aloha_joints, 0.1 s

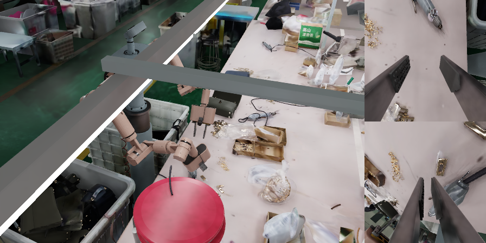R joints -59 88 108 -85 23 113 30, 526 -249 66, 15 46 -88, -57 -68 -46, 11. L joints -124 -100 144 -92 -36 93 22, 422 6 87, 1 -45 -89, -100 -3 1, 53. Camera 872 -1534 1286, -28 78 -56, 94 34 0
[-2.167, -1.750, 2.514, -1.601, -0.627, 1.629, 0.376, 0.65, -1.038, 1.534, 1.883, -1.492, 0.410, 1.968, 0.527, 0.13]

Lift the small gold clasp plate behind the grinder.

[-2.162, -1.745, 2.510, -1.597, -0.633, 1.630, 0.381, 0.64, -1.018, 1.540, 1.841, -1.465, 0.350, 1.959, 0.552, 0.34]
